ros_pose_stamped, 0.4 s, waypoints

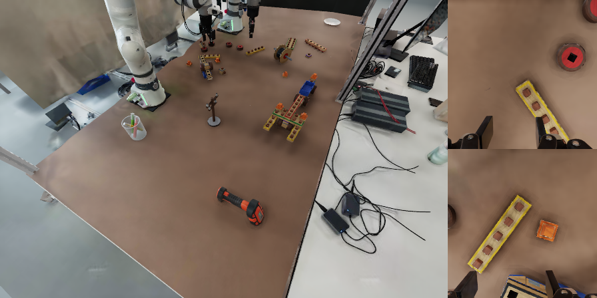R 71 -4 136, -1 3 -100, 94 -33 -2, 74. L 292 202 150, 1 1 -100, -46 89 0, 48. Camera 821 -1087 765, -29 48 -83, 87 49 -2
right_pose: {position: {x: 0.0707, y: -0.0038, z: 0.1356}, orientation: {x: -0.815, y: -0.580, z: -0.006, w: 0.014}}
right_gripper: {position: 0.0736}
left_pose: {position: {x: 0.2922, y: 0.2015, z: 0.1504}, orientation: {x: -0.237, y: 0.971, z: 0.003, w: 0.004}}
left_gripper: {position: 0.0478}

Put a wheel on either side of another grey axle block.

right_pose: {position: {x: 0.0401, y: 0.0517, z: 0.1323}, orientation: {x: -0.780, y: -0.626, z: -0.001, w: 0.004}}
right_gripper: {position: 0.0739}
left_pose: {position: {x: 0.2941, y: 0.2058, z: 0.1514}, orientation: {x: -0.231, y: 0.973, z: -0.002, w: 0.002}}
left_gripper: {position: 0.0470}
